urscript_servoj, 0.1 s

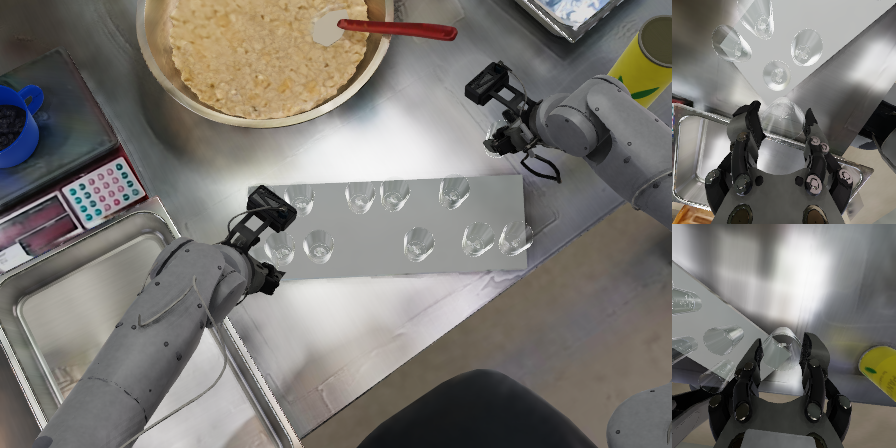R joints -36 -18 42 -86 -14 -2 63, 492 -452 108, 41 10 -91, 22 -97 0, 53. L joints 151 75 -139 -82 -18 -13 -33, 489 12 140, 17 -36 -92, -92 -38 -2, 54. Camera 194 53 1194, 27 -16 -95, -51 -86 0
servoj([-0.6331, -0.3185, 0.7369, -1.4993, -0.2460, -0.0412, 1.0951]) # right
rq_move(143) # right
servoj([2.6332, 1.3021, -2.4174, -1.4331, -0.3204, -0.2329, -0.5806]) # left
rq_move(140) # left

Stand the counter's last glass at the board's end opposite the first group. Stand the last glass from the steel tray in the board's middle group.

servoj([-0.6567, -0.2861, 0.7356, -1.5423, -0.2317, -0.0648, 1.0768]) # right
rq_move(229) # right
servoj([2.6607, 1.3711, -2.4624, -1.3885, -0.3090, -0.2560, -0.5957]) # left
rq_move(227) # left
